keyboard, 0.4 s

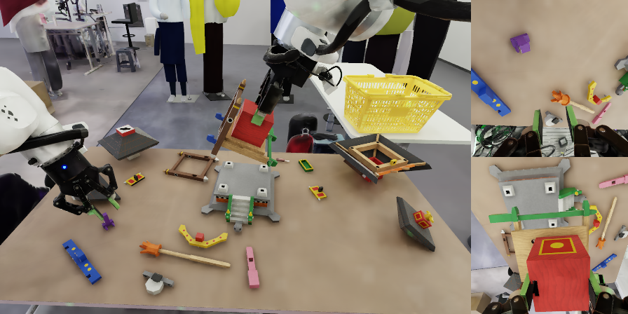R 56 265 554, -36 93 5, -11 1 -99, 69. L -295 462 433, 42 91 -6, 73 -30 61, 36. Camera 577, 1 57 82, 100 -2 0

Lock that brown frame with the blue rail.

R> x40 L> a30 f20 s20 k4 q5 j7 x1
